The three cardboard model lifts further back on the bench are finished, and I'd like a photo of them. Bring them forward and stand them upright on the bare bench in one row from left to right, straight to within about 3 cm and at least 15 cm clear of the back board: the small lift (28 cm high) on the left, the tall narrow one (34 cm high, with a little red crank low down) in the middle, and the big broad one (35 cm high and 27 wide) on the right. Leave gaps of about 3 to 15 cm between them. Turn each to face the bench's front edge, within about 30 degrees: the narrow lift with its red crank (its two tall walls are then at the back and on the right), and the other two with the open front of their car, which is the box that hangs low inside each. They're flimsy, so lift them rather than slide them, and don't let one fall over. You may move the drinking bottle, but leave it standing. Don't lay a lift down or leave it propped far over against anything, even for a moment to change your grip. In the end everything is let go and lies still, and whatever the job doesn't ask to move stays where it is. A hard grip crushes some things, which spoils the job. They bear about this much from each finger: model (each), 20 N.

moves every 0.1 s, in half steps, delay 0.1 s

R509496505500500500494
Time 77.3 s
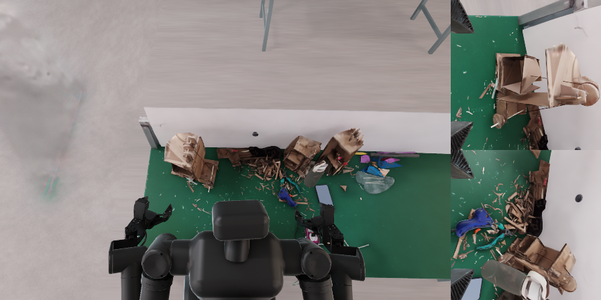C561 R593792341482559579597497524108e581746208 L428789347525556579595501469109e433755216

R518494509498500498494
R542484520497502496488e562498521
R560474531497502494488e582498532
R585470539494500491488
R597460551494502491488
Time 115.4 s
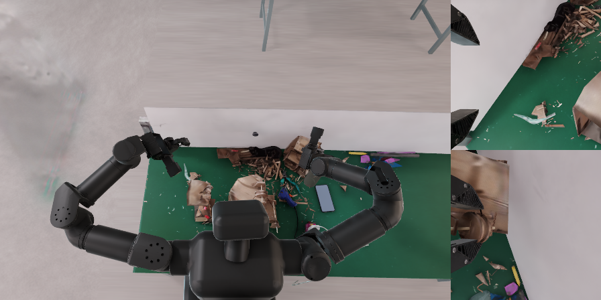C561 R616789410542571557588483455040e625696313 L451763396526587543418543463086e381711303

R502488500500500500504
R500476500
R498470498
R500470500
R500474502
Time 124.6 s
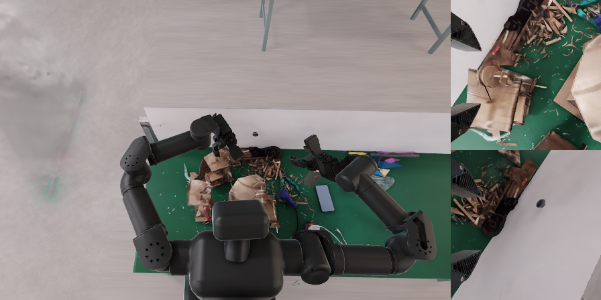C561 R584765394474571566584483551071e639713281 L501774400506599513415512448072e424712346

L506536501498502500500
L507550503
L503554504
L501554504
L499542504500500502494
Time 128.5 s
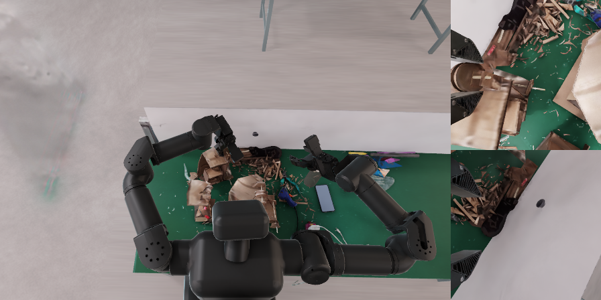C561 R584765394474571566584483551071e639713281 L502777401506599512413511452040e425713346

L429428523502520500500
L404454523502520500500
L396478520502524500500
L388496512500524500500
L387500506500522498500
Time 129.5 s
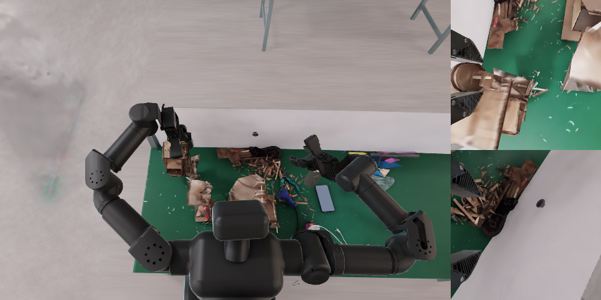C561 R584765394474571566584483551071e639713281 L453765397510599509401511488040e399709330

L417510412500512500500
L428518404500514500500
L435524399500514500500
L449536395498514500500
L459542391498512500500
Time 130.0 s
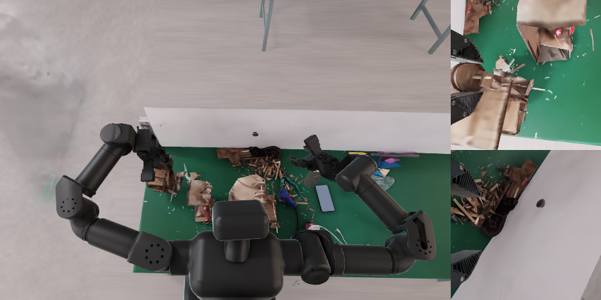C561 R584765394474571566584483551071e639713281 L434768373511599509401511500040e383711308

L473550403498512500500
L479554416500510500500
L488558439498506500500
L491558455498504500500
L495550470
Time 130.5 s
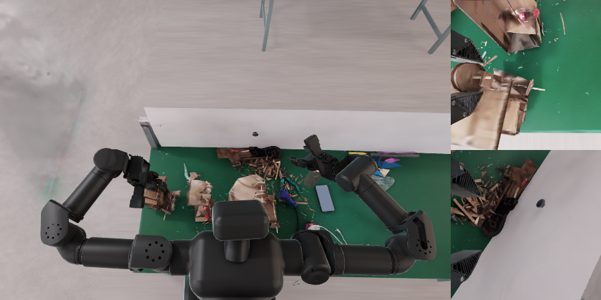C561 R584765394474571566584483551071e639713281 L428779354512599508401511508040e377713291

L495542481
L498530490
L499520492
L499512494
L499506496
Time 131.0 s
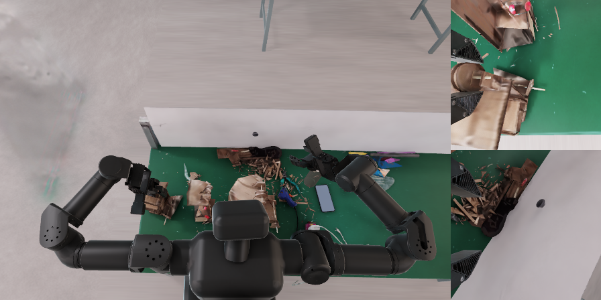C561 R584765394474571566584483551071e639713281 L427788350512599508401511510040e377714287

L499504496
L500504498
L500504498
L500504498
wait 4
L500500500500500500532
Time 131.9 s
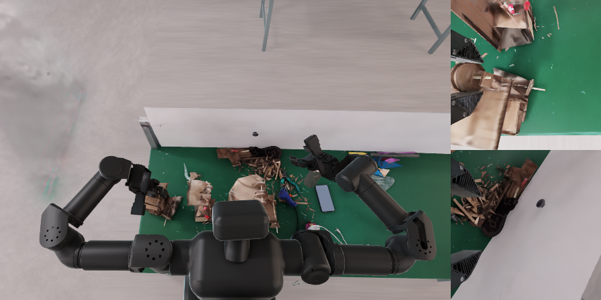C561 R584765394474571566584483551072e639713281 L427789350512599507401511509040e377714287

L500500500500500500532
L500500500500500500524
L500500500500500500509
hold
hold
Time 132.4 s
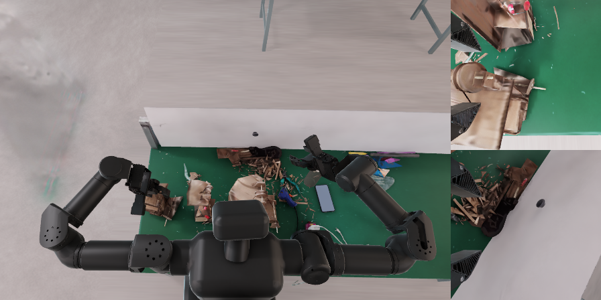C561 R584765394474571566584483551072e639713281 L427789350512599507401511509071e377714287

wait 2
L500490498
L498482498
L494456499
L490438500
L464432506502488500500
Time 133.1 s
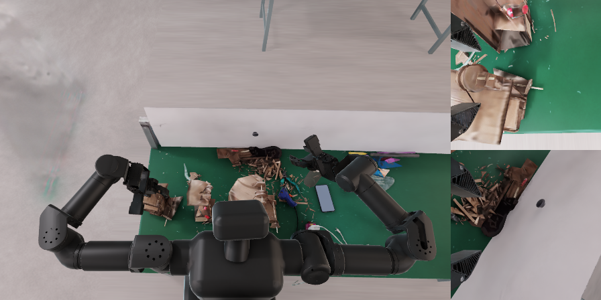C561 R584765394474571566584483551072e639713281 L426783349512599506401511509071e376713286

L440434507502476500500
L415454513502470500500
L402474518502470500500
L395482517502470500500
L395484515502470500500
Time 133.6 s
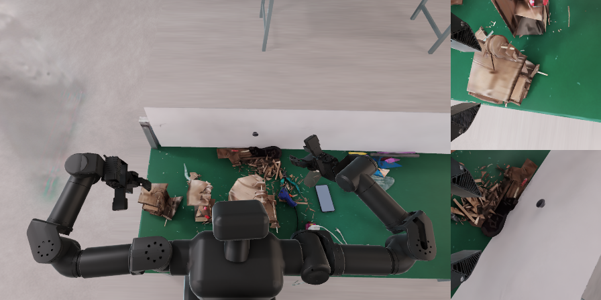C561 R584765394474571566584483551072e639713281 L407772351510599509401511488071e376712280

L395482515500468500500
L395478515500468500500
L403478513502470500500
L413480514502472500500
L433482513500478500500
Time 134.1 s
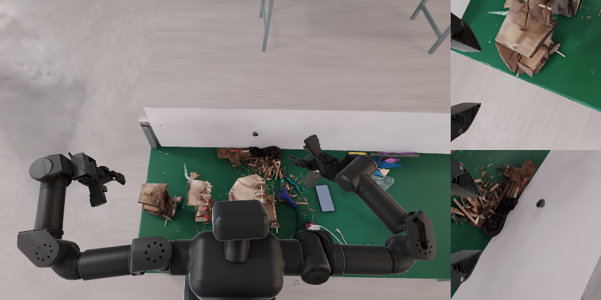C561 R584765394474571566584483551072e639713281 L381768354507599512409511461071e376712278

L447484510500484500500
L467490507500490500500
L479494505502494500500
L492496503
L498498502
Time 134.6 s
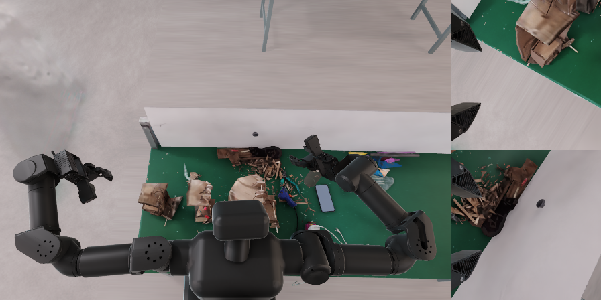C561 R584765394474571566584483551072e639713281 L370765355506599512414511451071e376712281

L501498504
L500496502
L500496502
L503498504
L502498502
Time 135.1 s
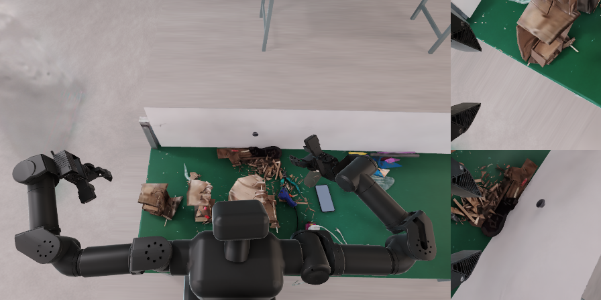C561 R584765394474571566584483551072e639713281 L370765355506599513414512451071e376711281

hold
hold
hold
hold
hold
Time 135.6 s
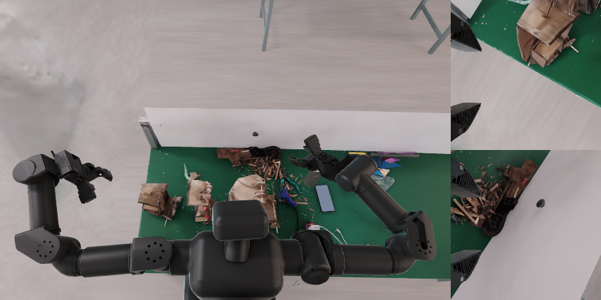C561 R584765394474571566584483551072e639713281 L370765355506599513414512451071e376711281

hold
hold
hold
hold
hold
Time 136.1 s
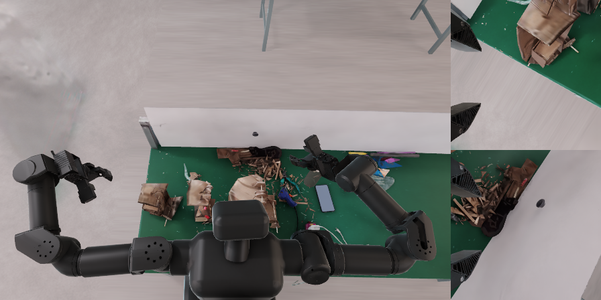C561 R584765394474571566584483551072e639713281 L370765355506599513414512451071e376711281

done
